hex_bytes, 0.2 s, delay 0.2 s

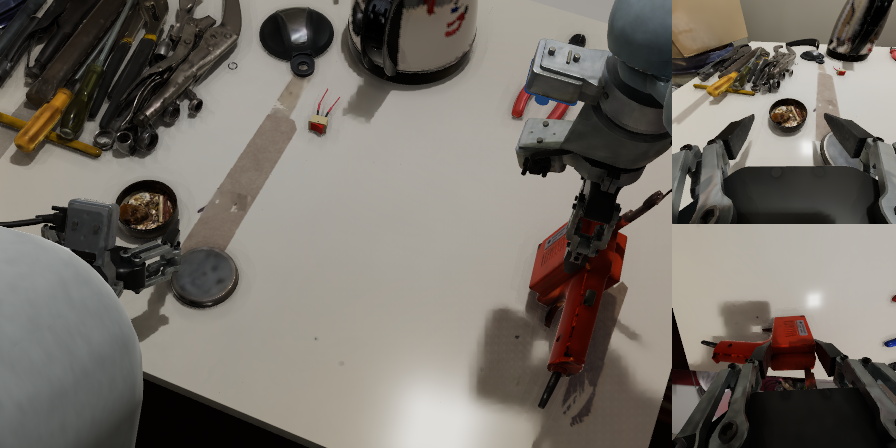R 230 867 565, -6 100 0, 29 1 96, 57. L -207 908 624, 16 44 88, 98 0 -18, 93. Camera 952, 0 83 56, 100 0 0

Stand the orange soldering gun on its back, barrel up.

8618038007F96FB7FF9967D780589880080080014C
